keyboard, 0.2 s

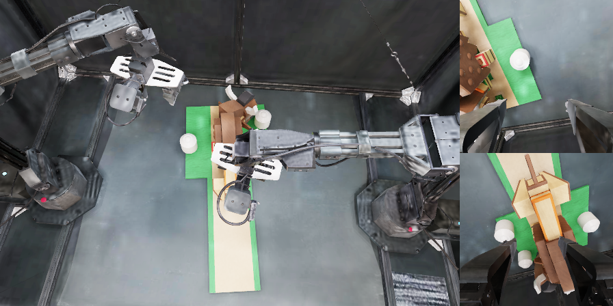R 36 695 301, -9 97 21, -96 -15 25, 54. L -162 608 441, 2 100 1, -96 1 28, 62. Camera 867, 1 90 44, 100 -1 0

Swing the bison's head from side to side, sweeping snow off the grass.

R> d15 r4 w9 k5 e6 j4 L> r1
